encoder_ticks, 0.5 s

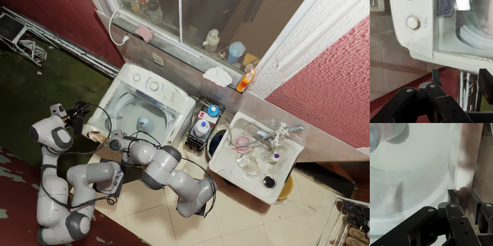R joints 54 33 13 -120 -34 165 25, 228 286 350, 14 22 -97, -95 31 -6, 16. L joints 18 -58 13 -165 -25 134 -29, 358 415 697, 61 -21 -76, -72 24 -65, 46. Camera 162 -201 1899, 19 4 -98, 21 -98 0
2662,2423,2193,679,1661,3927,2327,16,2255,1384,2191,172,1761,3569,1713,46

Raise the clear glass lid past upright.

2642,2406,2210,671,1674,3919,2311,0,2267,1380,2171,168,1745,3574,1713,46
